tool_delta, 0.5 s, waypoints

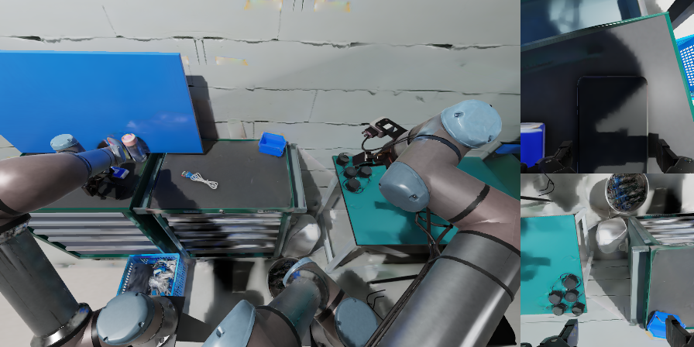R 338 478 417, 1 88 48, -100 1 1, 88. L -722 888 600, 0 100 0, -25 0 -97, 87. Camera 904, 2 78 62, 100 -2 0

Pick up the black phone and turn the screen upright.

L498498510500500500499
